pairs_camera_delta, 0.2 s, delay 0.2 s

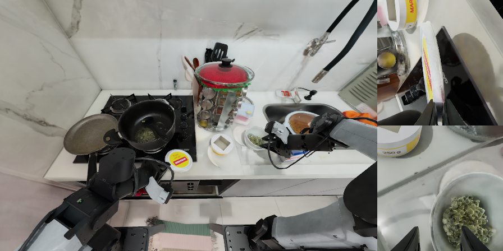R 326 74 533, -50 13 86, 48 -79 39, 35. L -80 148 451, 59 -5 80, -40 84 35, 8. Camera 554, 1 -60 -80

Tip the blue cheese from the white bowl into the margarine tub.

R: position x=-3 y=+8 z=+0 rotation rx=-3.0 ry=-1.6 rz=+1.4 grip=-1 | L: grip=-8
